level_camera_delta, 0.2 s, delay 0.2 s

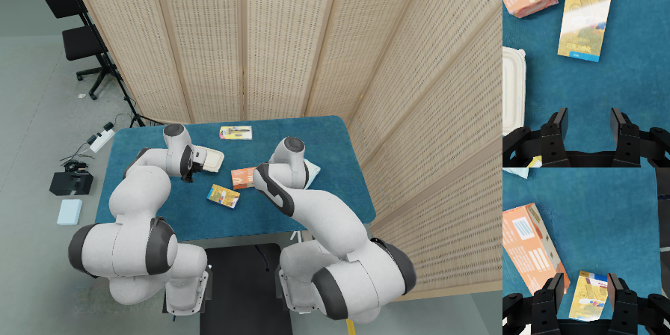R 93 1010 527, -18 98 8, -14 5 -99, 42. L -245 1032 572, 2 100 2, -18 2 -98, 42. Camera 1255, 2 86 51, 100 -2 0

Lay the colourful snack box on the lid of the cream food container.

R408624494499521519501 L516617527496517493501
